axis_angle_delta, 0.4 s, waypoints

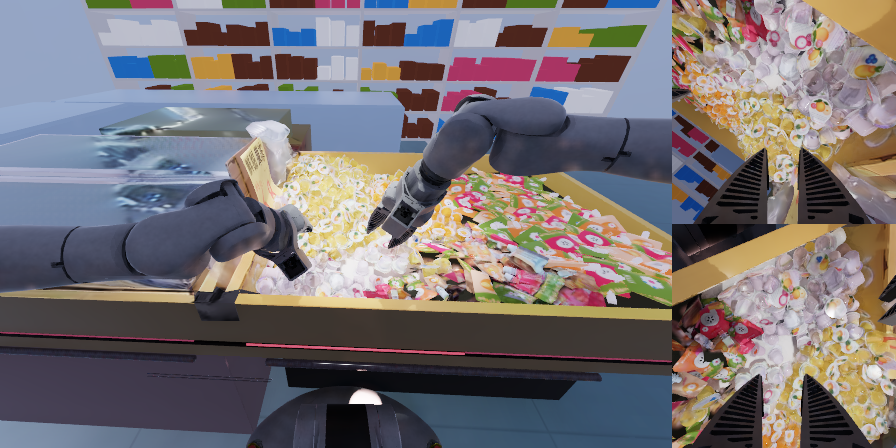R 421 -86 223, 44 23 -87, 40 81 42, 53. L 421 113 228, 79 -13 -60, -25 83 -50, 41. Base. Camera -119 26 610, 84 0 -55, 0 -100 0

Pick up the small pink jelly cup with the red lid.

right position: 0.0 0.0 0.0; gripper: 5.3
left position: 0.0 0.0 0.0; gripper: 4.1
base: 2.0 -0.2 0.2
